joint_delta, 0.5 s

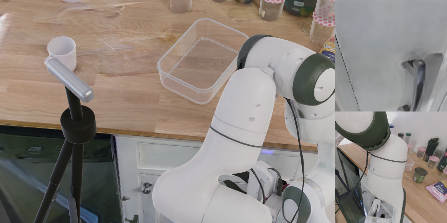R joints -22 39 -30 -153 88 89 -36, 294 -63 -122, 65 70 -30, -42 1 -91, 35. Camera -571 47 1235, 63 5 -78, 7 -100 0

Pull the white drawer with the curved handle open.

R511512539506545513498499
